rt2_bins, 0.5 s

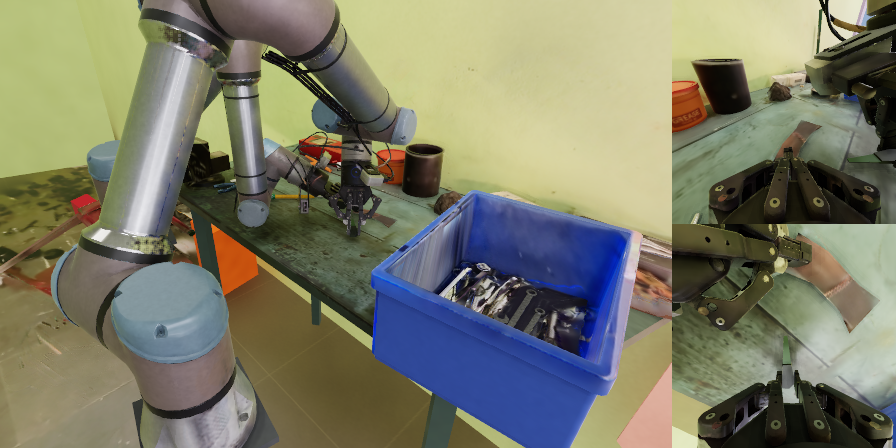R 466 -13 30, -23 -32 -92, 81 -59 0, 20. L 560 112 18, 67 -51 -53, -60 -80 -1, 0. Camera -23 -685 503, 48 74 -48, 84 -54 1

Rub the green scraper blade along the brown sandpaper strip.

0 128 128 125 128 128 128 254 128 128 137 128 128 128 255
